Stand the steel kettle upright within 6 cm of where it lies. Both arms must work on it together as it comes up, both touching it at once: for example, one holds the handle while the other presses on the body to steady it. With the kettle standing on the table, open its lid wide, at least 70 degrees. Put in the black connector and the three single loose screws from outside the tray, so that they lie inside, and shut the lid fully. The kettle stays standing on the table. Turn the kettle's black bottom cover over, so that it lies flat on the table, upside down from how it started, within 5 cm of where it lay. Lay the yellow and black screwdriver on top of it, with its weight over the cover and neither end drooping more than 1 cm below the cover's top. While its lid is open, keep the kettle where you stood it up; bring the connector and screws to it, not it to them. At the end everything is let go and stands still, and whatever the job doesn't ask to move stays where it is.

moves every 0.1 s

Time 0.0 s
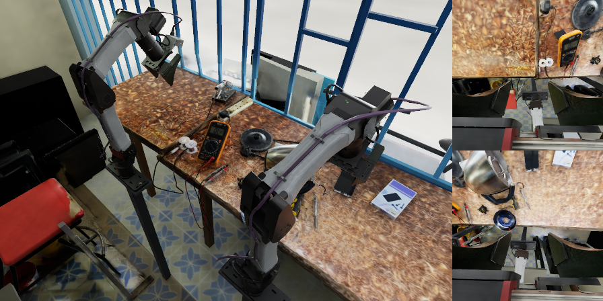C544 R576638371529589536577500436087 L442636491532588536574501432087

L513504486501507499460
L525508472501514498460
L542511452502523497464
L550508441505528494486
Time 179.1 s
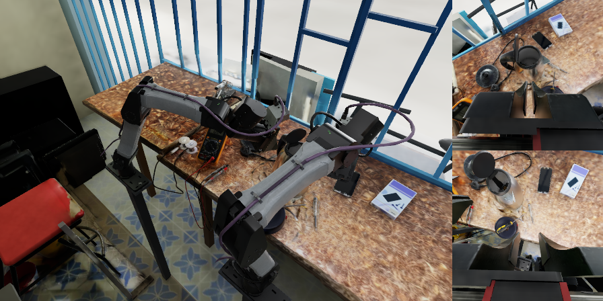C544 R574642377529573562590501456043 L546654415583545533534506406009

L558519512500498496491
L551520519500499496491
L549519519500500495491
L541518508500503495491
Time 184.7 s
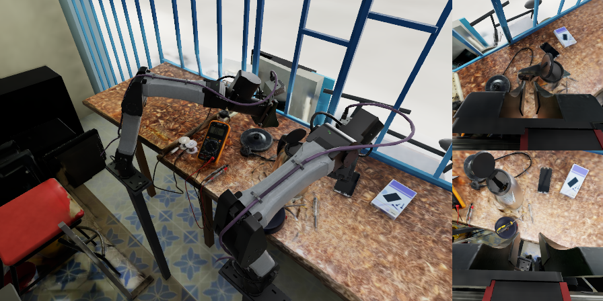C544 R574642377529573562590501456043 L548649442588540526529499404019

L539511500502508499500
L541514486502507500500
L534517479501506501500
L524516473501505502500
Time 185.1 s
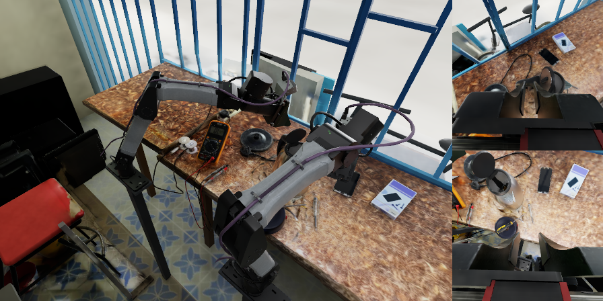C544 R574642377529573562590501456043 L558650442589538524526499404019

L516515468501505502500
L511518464501504503500
L509522466501503503500
L509526471501501503500
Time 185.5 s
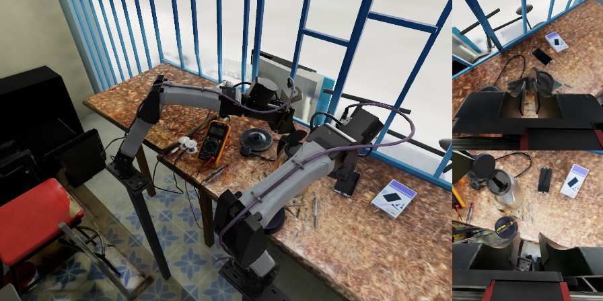C544 R574642377529573562590501456043 L561651433590538520522499402018

L509529474501500503500
L509532476
L510535475
L509536479
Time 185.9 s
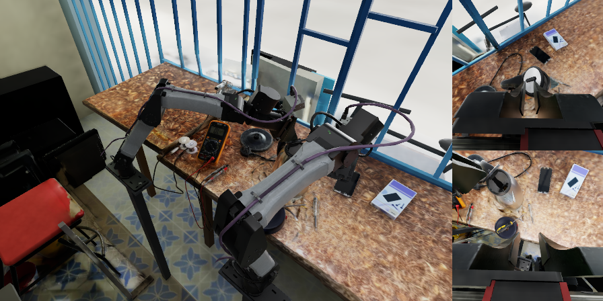C544 R574642377529573562590501456043 L562655428590538521522500403018

L507540483
L506540487
L505539490
L505533491
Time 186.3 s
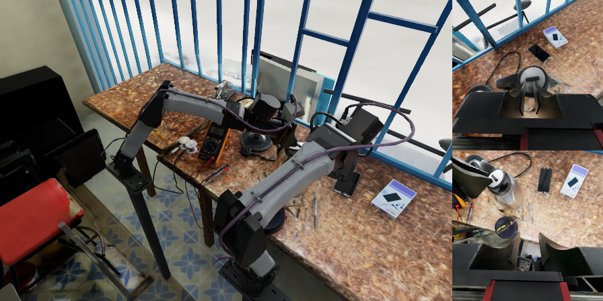C544 R574642377529573562590501456043 L563660427590538521523500403018

L505528491
L504524491
L504523491
L503523491
L503524491
L503524491
L503524491
L503524491
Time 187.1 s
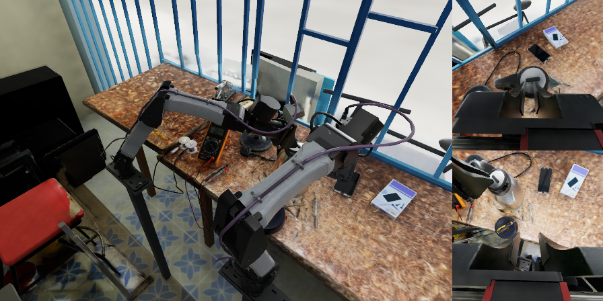C544 R574642377529573562590501456043 L563661427590538521523500403018

L503524491
L502522492500501503500
L501518493
L501516494
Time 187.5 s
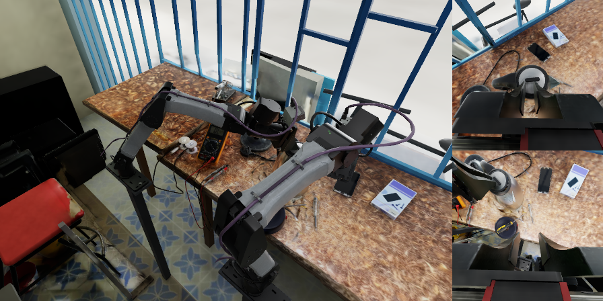C544 R574642377529573562590501456043 L563663426590538521523500403018

L501516494
L501516494
L501516494
L501516494
L501515495
L501511496
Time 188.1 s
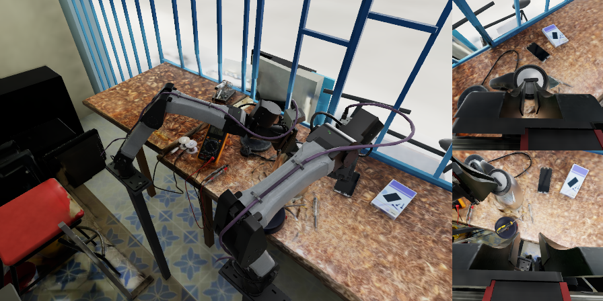C544 R574642377529573562590501456043 L564664425590538521522500403018

L499510498
L499510499
L498510499501500503500
L498510499501500503500
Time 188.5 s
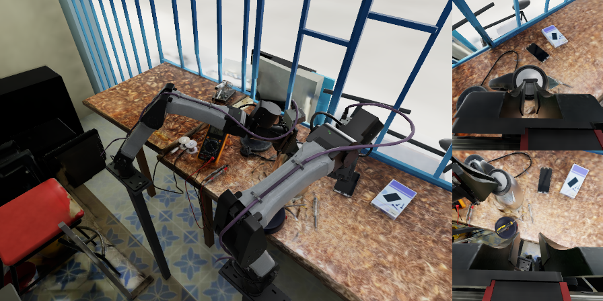C544 R574642377529573562590501456043 L564664425591537521522499403018

L498510499501500503500
L498510499501501503500
L498510499500501503500
L498510499500501503500
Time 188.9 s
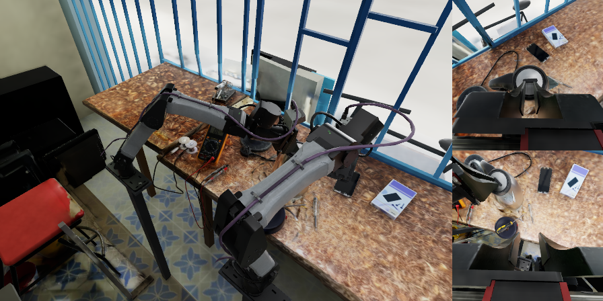C544 R574642377529573562590501456043 L564664425591537521523500403018

L494497499500500502521
L490484499500500500521
L482471497500500500513
L473458495
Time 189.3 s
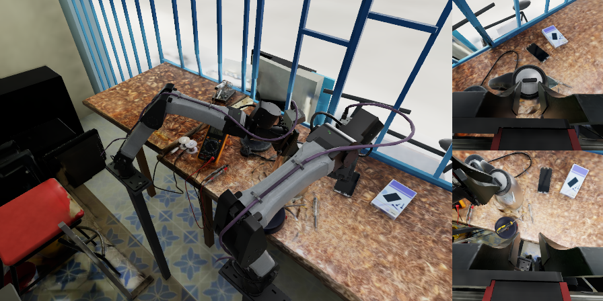C544 R574642377529573562590501456043 L563664424590537521523500403039

L458449493
L446440492
L437438493
L435440493500499496500
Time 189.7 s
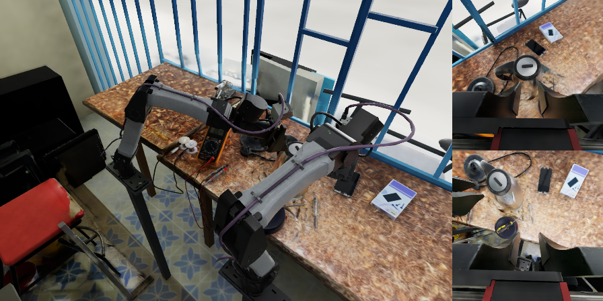C544 R574642377529573562590501456043 L549654420590539519521500402039

L453455498500498497500
L472470502
L486483507
L489490508
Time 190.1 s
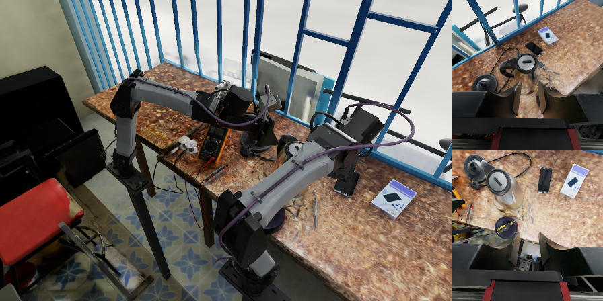C544 R574642377529573562590501456043 L542647418591537520521499402039

L490489507
L490488507
L491488506
L491488506
L491487506
L491487506
L491487506
L491487506
L491487506
L491487506
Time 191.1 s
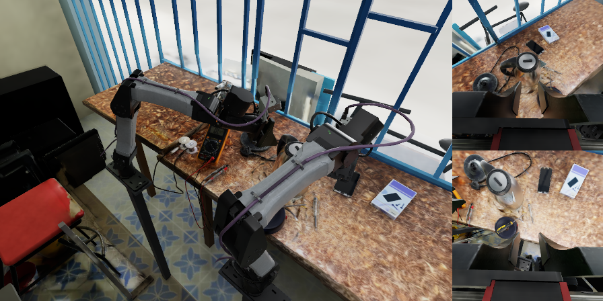C544 R574642377529573562590501456043 L542648418590538520522500402039

L492486506
L493485505
L495486504
L497489503
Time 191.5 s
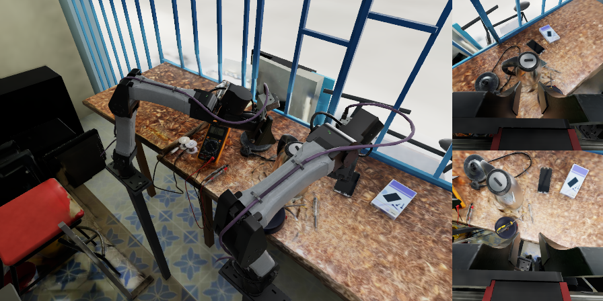C544 R574642377529573562590501456043 L541646419590538521522500402039

L498492502
L498492502
L498492502
L498492503
L498492503
L499492503
L498492502
L498492502
L498492502
L498492502
L498492502
L499492502
L499494502
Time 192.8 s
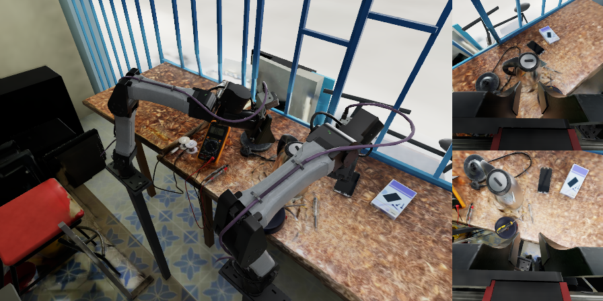C544 R574642377529573562590501456043 L540645419590537521522500403039

L500497501
hold
hold
hold
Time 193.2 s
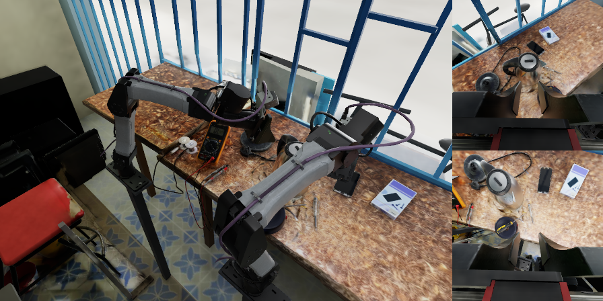C544 R574642377529573562590501456043 L540645419591537521522500403039

done
